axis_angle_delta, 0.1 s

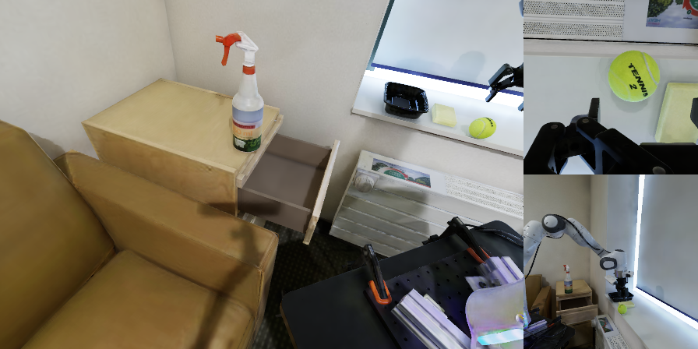R 437 -491 163, 12 -2 -99, 64 76 6, 84. Camera 36 425 482, 67 -28 -69, -33 -94 7

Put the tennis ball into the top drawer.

position: -0.3 0.2 -0.4; rotation: 0.76 0.65 0.03 1.4; gripper: 8.4
